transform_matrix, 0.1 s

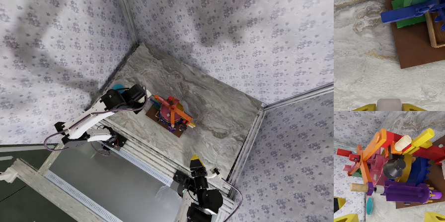R 167 -213 272, 77 53 -35, -6 -49 -87, 43. L 271 194 225, 30 -4 -95, -29 -96 -5, 15. Camera 168 -44 942, 20 11 -97, 50 -87 0
right matrix: 0.635 -0.059 0.770 0.167 -0.691 -0.489 0.532 -0.213 0.345 -0.870 -0.351 0.272; gripper: 0.043
left matrix: 0.909 -0.288 0.300 0.271 -0.290 -0.956 -0.041 0.194 0.299 -0.050 -0.953 0.225; gripper: 0.015

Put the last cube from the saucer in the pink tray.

right matrix: 0.635 -0.059 0.770 0.167 -0.691 -0.489 0.532 -0.213 0.345 -0.870 -0.351 0.273; gripper: 0.044
left matrix: 0.895 -0.321 0.309 0.278 -0.330 -0.944 -0.024 0.168 0.300 -0.080 -0.951 0.228; gripper: 0.010
